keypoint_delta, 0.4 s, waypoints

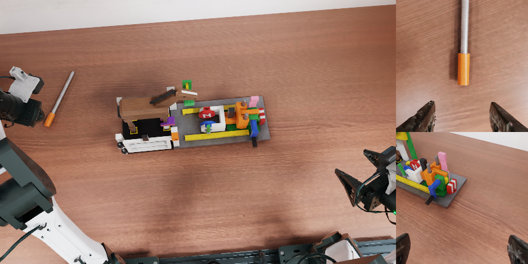R 351 692 171, -48 45 76, 85 0 53, 78. L -430 816 338, 5 97 24, 96 1 -27, 41. Camera 910, 1 94 33, 100 -1 0

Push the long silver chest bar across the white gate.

R500500500496500498504500502 L498513503507501495498502498
